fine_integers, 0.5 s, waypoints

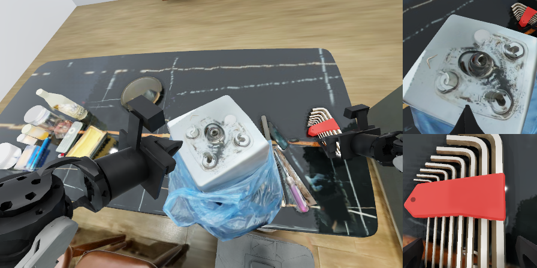R 554 -125 18, 54 20 -82, 35 -94 0, 85. L 388 290 276, 64 -37 -67, -51 -86 -1, 0. Camera 290 176 556, 40 23 -89, 16 -97 -18
55430,-12482,1842,-28562,-5091,-8964,8539,38766,29050,27615,26055,-7188,11528,0

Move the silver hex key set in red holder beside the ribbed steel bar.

54060,-12716,8999,-28560,-5102,-8966,8612,38768,29057,27610,26047,-7206,11509,0
